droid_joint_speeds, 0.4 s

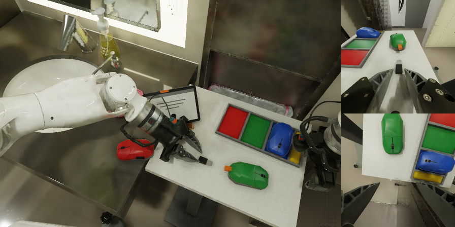R joints 64 -34 -76 -100 36 21 70, 376 -362 100, 0 1 -100, 100 -10 0, 75. L joints 3 -59 22 -75 -63 -5 -54, 410 -85 22, -22 -79 -58, -96 27 0, 30. Camera 85 -56 705, 56 8 -83, 15 -99 0

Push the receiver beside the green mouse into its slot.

[0.00, 0.00, 0.00, 0.00, 0.00, 0.00, 0.00, 0.13, 0.04, -0.05, 0.01, 0.04, 0.01, -0.01, 0.03, 0.65]
